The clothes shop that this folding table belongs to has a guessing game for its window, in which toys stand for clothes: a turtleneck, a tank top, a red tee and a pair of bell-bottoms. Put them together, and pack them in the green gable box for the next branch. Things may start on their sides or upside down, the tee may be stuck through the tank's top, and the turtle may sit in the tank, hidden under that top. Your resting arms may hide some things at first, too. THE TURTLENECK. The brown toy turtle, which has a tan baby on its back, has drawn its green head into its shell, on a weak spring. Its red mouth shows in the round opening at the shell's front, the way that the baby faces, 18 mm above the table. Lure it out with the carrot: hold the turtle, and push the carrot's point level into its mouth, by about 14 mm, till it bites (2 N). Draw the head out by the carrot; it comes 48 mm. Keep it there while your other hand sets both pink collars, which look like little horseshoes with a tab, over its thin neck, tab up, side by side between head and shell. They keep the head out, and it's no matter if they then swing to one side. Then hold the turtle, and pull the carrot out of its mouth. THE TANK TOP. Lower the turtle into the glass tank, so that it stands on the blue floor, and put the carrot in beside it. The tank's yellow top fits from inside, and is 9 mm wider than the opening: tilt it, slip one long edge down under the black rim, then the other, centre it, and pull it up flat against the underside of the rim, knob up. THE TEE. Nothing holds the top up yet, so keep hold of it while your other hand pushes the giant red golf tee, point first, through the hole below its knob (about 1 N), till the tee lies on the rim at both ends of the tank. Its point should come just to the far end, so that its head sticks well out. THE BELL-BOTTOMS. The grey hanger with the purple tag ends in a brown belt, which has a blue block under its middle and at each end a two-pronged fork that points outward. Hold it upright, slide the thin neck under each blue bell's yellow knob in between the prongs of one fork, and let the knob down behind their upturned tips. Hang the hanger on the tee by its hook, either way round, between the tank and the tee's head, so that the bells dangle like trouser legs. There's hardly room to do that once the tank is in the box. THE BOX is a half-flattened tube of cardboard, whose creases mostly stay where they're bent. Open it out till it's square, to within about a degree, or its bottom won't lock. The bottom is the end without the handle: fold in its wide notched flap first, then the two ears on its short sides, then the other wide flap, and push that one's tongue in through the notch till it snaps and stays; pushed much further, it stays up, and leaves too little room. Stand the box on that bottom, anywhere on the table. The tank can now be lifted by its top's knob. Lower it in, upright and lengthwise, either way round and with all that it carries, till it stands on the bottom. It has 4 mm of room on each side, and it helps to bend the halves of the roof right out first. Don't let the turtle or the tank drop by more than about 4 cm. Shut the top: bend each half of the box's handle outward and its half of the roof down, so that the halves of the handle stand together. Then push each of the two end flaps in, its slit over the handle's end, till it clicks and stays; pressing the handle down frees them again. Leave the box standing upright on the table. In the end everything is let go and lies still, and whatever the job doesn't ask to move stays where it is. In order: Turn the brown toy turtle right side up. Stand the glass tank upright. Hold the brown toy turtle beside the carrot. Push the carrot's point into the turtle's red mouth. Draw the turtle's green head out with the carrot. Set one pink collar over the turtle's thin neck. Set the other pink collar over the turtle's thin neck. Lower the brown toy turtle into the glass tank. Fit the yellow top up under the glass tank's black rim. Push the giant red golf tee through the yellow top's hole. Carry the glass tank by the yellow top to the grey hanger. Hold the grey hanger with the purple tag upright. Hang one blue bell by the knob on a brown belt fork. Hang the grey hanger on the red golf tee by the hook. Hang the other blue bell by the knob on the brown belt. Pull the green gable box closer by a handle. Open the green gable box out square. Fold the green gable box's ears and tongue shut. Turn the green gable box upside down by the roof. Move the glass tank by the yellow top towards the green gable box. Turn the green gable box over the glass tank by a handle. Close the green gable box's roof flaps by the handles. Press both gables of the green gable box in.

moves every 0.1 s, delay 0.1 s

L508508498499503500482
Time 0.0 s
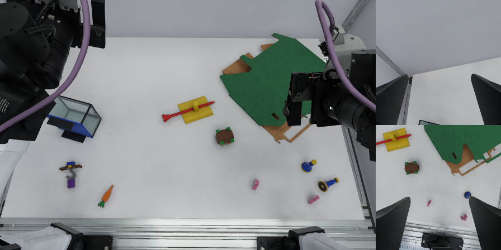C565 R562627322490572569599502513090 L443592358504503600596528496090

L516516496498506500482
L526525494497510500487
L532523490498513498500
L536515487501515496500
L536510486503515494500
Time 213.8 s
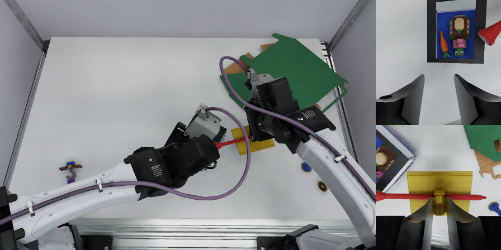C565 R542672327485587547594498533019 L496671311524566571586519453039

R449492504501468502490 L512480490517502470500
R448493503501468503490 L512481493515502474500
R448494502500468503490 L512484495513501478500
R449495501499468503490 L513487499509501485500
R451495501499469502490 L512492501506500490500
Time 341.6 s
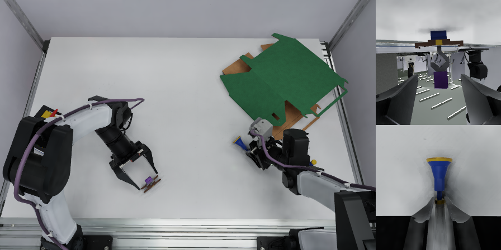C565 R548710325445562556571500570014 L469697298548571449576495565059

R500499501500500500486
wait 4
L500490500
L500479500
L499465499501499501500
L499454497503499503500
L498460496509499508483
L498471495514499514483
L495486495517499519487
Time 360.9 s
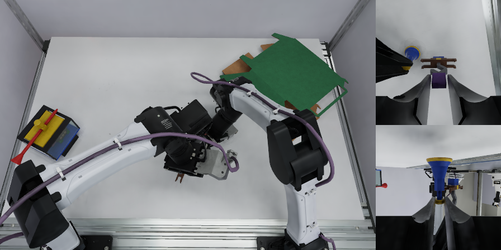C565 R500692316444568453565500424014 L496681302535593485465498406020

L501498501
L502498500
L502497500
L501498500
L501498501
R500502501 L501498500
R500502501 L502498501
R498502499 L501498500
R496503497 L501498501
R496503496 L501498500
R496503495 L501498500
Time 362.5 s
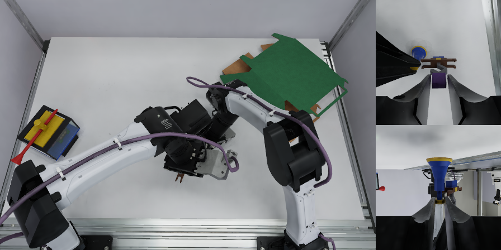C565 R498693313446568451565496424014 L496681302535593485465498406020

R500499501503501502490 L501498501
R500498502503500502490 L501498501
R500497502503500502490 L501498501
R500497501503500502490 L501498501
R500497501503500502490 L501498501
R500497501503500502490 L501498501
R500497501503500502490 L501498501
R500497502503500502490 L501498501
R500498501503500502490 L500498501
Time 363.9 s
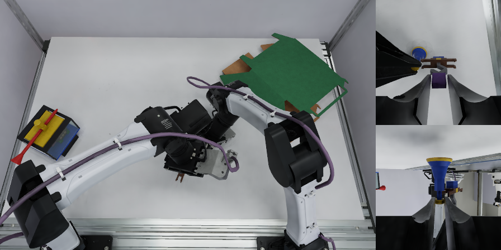C565 R498693313445569452565498424014 L497681302535592485465498406020

hold
hold
hold
hold
hold
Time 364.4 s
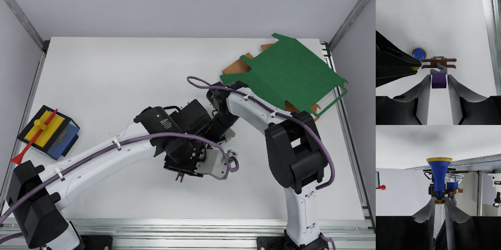C565 R498692314445569453565500424014 L497680302536592485465499406020

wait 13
R501498500
R502497500
R502497500
R501497499
R501497498
R501497498
R501497499
R501498498
R501498498
R501498498
R501498499
R501498498
R501498499
R501498498
R501498499
R501498498
R501498498
R501499498
R501498498
R501499498
R501498498
R501499498
R501499498
R501498499
R501498499
R501498499
R501498498
R501498498
R501498498
R501499498
R501499498
R501499499
hold
hold
hold
hold
hold
hold
hold
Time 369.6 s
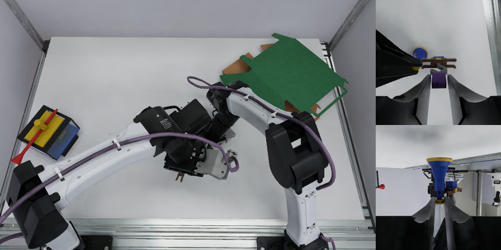C565 R498692313445569452565499424014 L497680302535592485465499406020

hold
hold
hold
hold
R500499501
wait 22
R499500498
R498500496
R498500496
R499502496
R500504497
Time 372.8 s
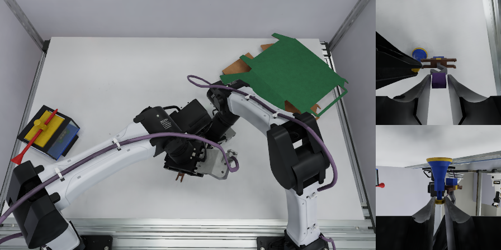C565 R498690313445569453565501424014 L497680302535592485465499406020

R500505497
R500506497
R500506497
R500506497
R500506497
R500506497
R500506497
R500506497
R500505497
R500503499
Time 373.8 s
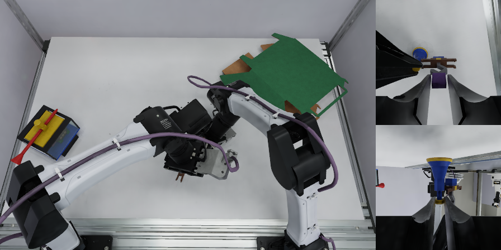C565 R498691313445569453565500424014 L497680302535592485465499406020

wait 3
R498501497
R496501494
R495501491
R494500489
R495498493
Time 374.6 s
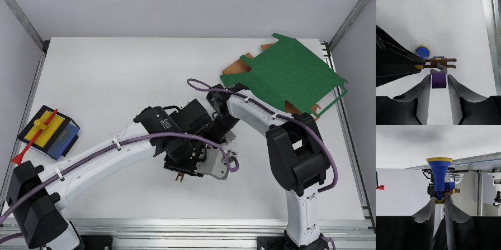C565 R498692310445569452565499424014 L496680302535592485465498406020

R495498494
R496499493
R496500492
R496502491
R496501493
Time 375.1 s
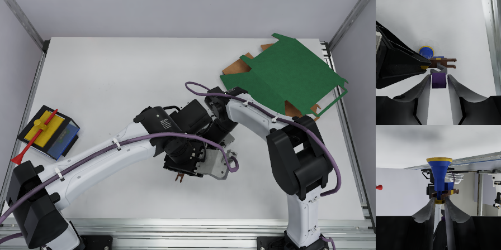C565 R497692309445569453564500423014 L496680302535592485465498406020

R497502495
R498502497
R499502498
R499502498
R499502498
R500502498
R500502498
R500502498
R500502498
R500501498
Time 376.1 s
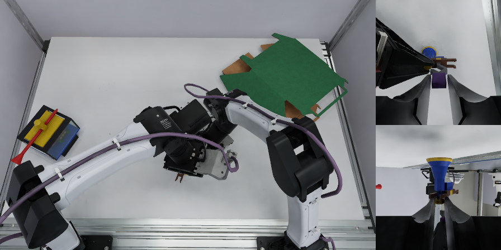C565 R496692308444568453564500424014 L496680302535592485465498406020

R500501498
R500501498
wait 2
R500501499500500500514
R500501500500500500513
R500501500500500500512
R501502501
R501502501
R501502501
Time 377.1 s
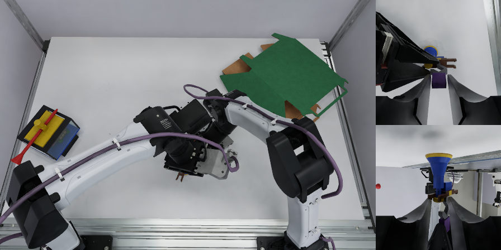C565 R496692307444568453564500424026 L497680302536592486465499406020

R501502501
R501502501
R501502501
R501502501
R501502501
R501502501
R501502501
R501502501
R501502501
R501502501
R501502501
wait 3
R502496506
R504491512
R509488524
R514485535500500499500
R527485530499507499505
R539486515498512497505
R538487500496512497500
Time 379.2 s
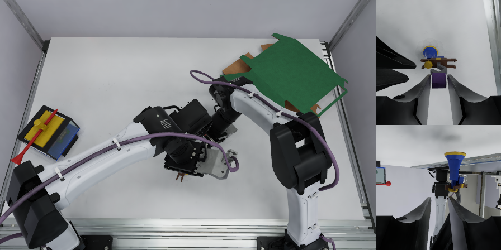C565 R502690318442570458560501420030 L497680302536592486465499406020

R538482495498514498500 L501500499500497500490
R536478497501517499500 L502500499500494500490
R533481497501516499500 L502500500500492500490
R536483500502519498500 L503500501500487500490
R537484503503520498500 L504500502500483500490
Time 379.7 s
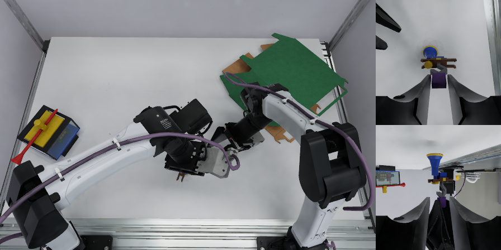C565 R518686316437571469543498410031 L497680302537592487469498405020

R533488500501518498500 L504501502501483500490
R536486501501519498500 L505501501501481501490
R537486502502519498500 L505502501501479501490
R534488499501517498500 L504501500501480501490
R537488499501519498500 L504502501501478501490
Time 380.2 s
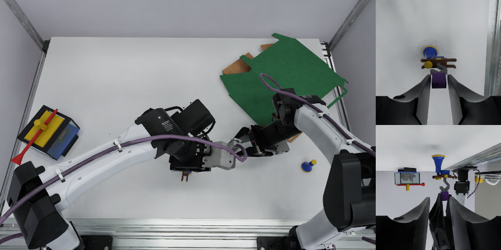C565 R533683315434574486519498402031 L500680303539592493489497401020

R538489498501519498500 L503502502502477501490
R533491497499517499500 L503501502502479501490
R537493498499518498500 L504501502502478500490
R538494497499518498500 L504500503502477500490
R533496494498517499500 L504500503502479500490
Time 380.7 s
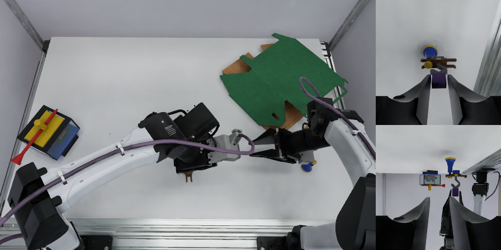C565 R547681315435576503496501400031 L502680303538592501511497401020

R537496493498518499500 L504500503502478500490
R536497493497518499500 L505500503502477500490
R532498493497516499500 L505500504503479500490
R535500492497518499500 L506500504503478500490
R535501492497518499500 L507500505503477500490
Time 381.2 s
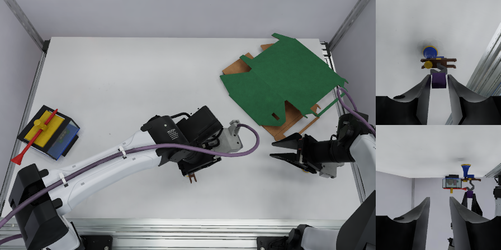C565 R564681315441578520469502405031 L503680303536593510535497406020

R531500493497516500500 L507500506503479499490
R535500494497517500500 L508500507503478499490
R536501494497518500500 L509500508503476499490
R532501493498516500500 L509501507503478499490
R535502493498518499500 L511501508503477499490
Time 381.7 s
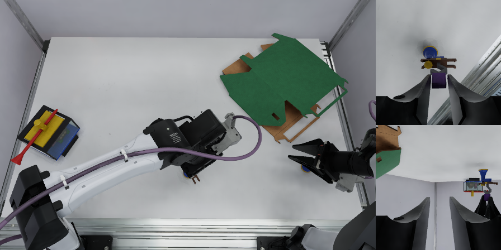C565 R578683313448580531449500414031 L504680302533593517553496416020

R536501495499518499500 L512501508504477500490
R533500497499516499500 L511502509504479500490
R535501498499517498500 L510503508503478501490
R531502499499515498500 L508504508503478501490
R530503499500514499500 L507503508503478501490
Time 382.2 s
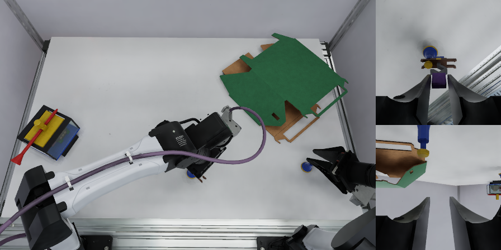C565 R592684311459582541431501428031 L508679304529592525572496431020

R522508500500510500500 L505504506502478502490
R512512501500506501500 L504504506502479502490
R504515502499503501500 L504504506502480503490
R503514502 L502505506503483503490
R504509502 L500505505503487503490
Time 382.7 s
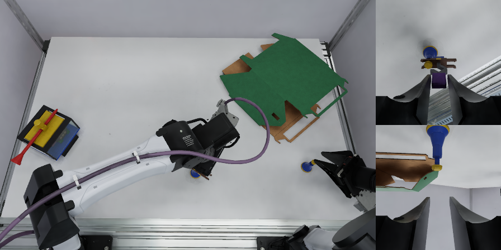C565 R596688311462582543426502432031 L510679304525592529583495445020

R504505503 L501505505503483503490
R502502502 L503504506502478503490
R501501502 L506504506502474503490
R501501501 L506505506502472504490
L502506505503474504490
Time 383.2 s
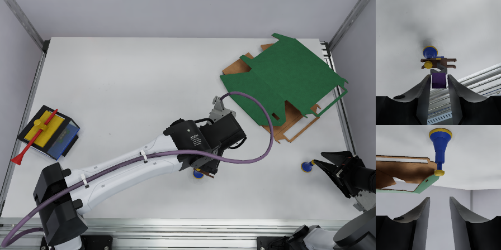C565 R596689311463582544426503433031 L513679305519593533593494463020

L499506505503477505490
L496506505503483505490
L496505505503488504490
L495506505504493504490
L495506505504495504490
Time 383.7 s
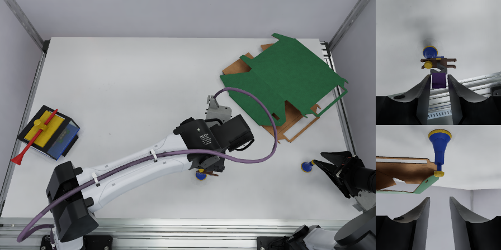C565 R596690311462582543426501433031 L514679305512593534598495479020

L495506505504496504490
R501498501 L495506505504497505490
R501498501 L495506505504497505490
R500498501 L495506505504497505490
R500498501 L496506505504497504490
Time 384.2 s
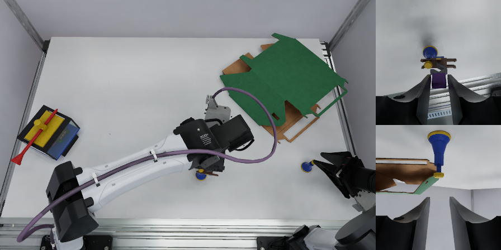C565 R596690311462582543426501433031 L513679305512593534598495480020

R500498501 L496506505504497504490
R500498501 L496505505504497504490
R500498501 L496506505504497504490
R500498501 L496506505504497504490
R501506500 L495507507505497506490
R501512500 L494508508506496507490
R501513500 L494509508506496507490
R500516499 L496507506505497505490
R500516499 L498504504504498503490
R500516499 L498503503503499502490
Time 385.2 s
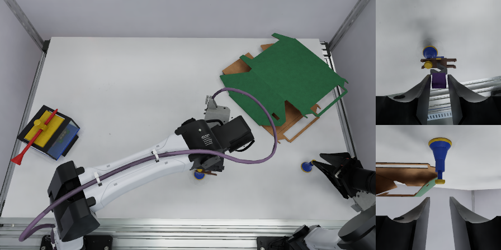C565 R597694311462582543425500433031 L513680305510593536598497481020

R499513499 L498502503503499502490
R499512500 L498503503503499502490
R499511500 L498503503503499502490
R499513500 L499503503503498502490
R498513499 L498503503503498502490
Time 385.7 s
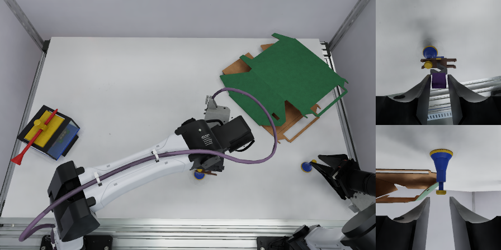C565 R597697311463582543425501433031 L513680305510593536598497481020

R498510499 L498502503503499502490
R498506499 L498502503503499502490
R498504499 L498503503503499502490
R498504499 L498503503503498502490
R497504499 L499503503503498502490
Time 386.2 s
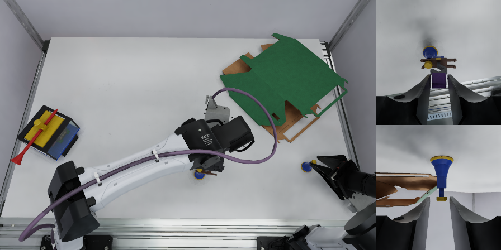C565 R598698311463582543425501433031 L513680305510593536598497481020

R497503498 L498503503503499502490
R497503498 L498502503503499502490
R496503498 L498502503503499502490
R496503498 L499503503503499502490
R496503498 L499503503503498502490
R497503498 L498502503503498502490
R497503498 L498502503503499502490
R497503498 L498502503503499502490
R497503499 L498503503503499502490
R497503499 L498503503503499502490
R498502499 L499503503503498502490
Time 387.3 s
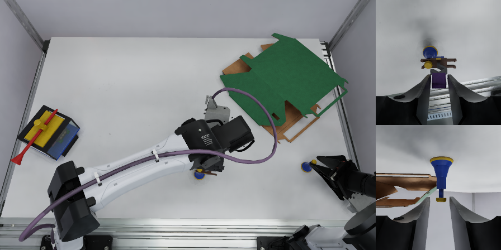C565 R597699311463582543425501433031 L513680305510593536598497481020

R498502499 L499503503503498502490
R498502499 L498503503503499502490
R498502499 L498503503503499502490
R498502499 L498503503503499502490
R498502499 L499502503503498502490
R498502499 L498503503503498502490
L498502503503499502490
L498503503503499502490
L498503503503499502490
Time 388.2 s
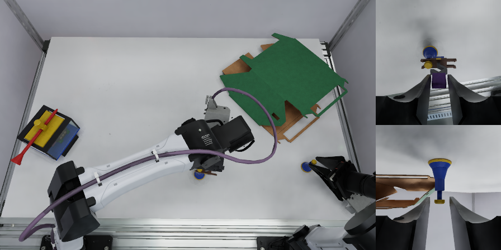C565 R597699311462582543426501433031 L513680305510593536598497481020

L499503503503499502490
L499502503503498502490
L498503503503498502490
L498503503503499502490
L498503503503499502490
L498502503503499502490
L498503503503498502490
L499502503503498502490
L499502503503499502490
L498502503503499502490
R500500500499500500469 L498503503503499502490
R500500500499500500469 L498503503503499502490
R500500500499500500479 L499502503503498502490
R500500500500500500486 L498503503503498502490
